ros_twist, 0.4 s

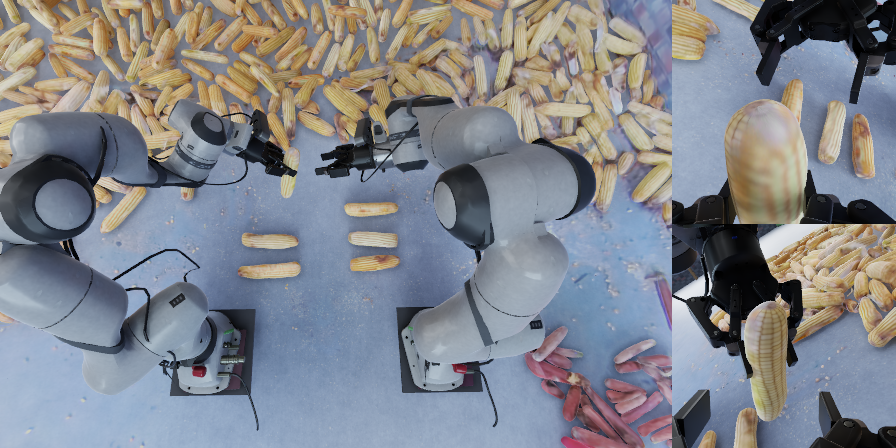R 484 -2 258, 2 95 -32, 85 -18 -49, 78. L 485 84 235, -12 -75 -65, -89 -20 40, 45. Camera -9 -48 1165, 32 0 -95, -1 -100 0

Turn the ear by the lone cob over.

right_twist: {linear: {x: 0.000, y: 0.045, z: 0.000}, angular: {x: 0.01, y: 0.00, z: 0.00}}
right_gripper: {position: 0.078}
left_twist: {linear: {x: 0.023, y: 0.002, z: 0.041}, angular: {x: -0.35, y: 0.05, z: 0.11}}
left_gripper: {position: 0.005}
